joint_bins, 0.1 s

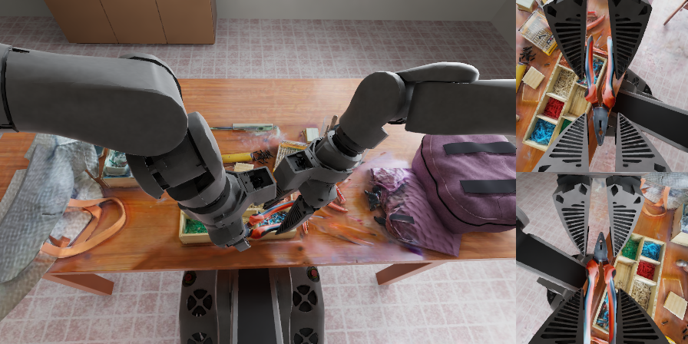R joints 26 -47 -127 -108 46 -15 52, 419 -44 165, -17 42 -89, 93 37 0, 55. L joints -30 36 118 -121 -118 58 16, 383 34 169, 7 -17 -98, -93 -37 0, 49. Camera 188 22 742, 52 -5 -85, -4 -100 3

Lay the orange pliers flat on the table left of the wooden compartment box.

128 128 128 128 128 128 128 32 128 128 128 128 128 128 128 100
